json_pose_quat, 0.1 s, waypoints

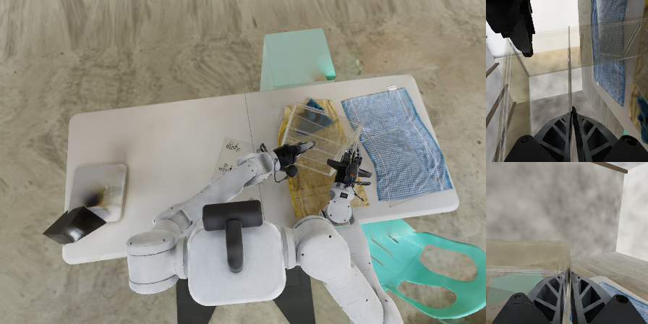R 336 -437 307, 90 -43 3, -43 -90 2, 3. L 365 -303 261, 36 -92 -14, 10 18 -98, 2. Camera -31 -19 1291, 32 -2 -95, -9 -100 -1
{"right": {"position": [0.336, -0.437, 0.307], "rotation": [0.163, 0.679, -0.146, 0.701], "gripper": 0.003}, "left": {"position": [0.365, -0.303, 0.261], "rotation": [0.172, -0.082, 0.749, -0.634], "gripper": 0.002}}

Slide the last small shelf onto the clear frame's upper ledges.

{"right": {"position": [0.336, -0.437, 0.308], "rotation": [0.162, 0.678, -0.145, 0.702], "gripper": 0.000}, "left": {"position": [0.376, -0.308, 0.243], "rotation": [0.157, -0.097, 0.734, -0.654], "gripper": 0.000}}
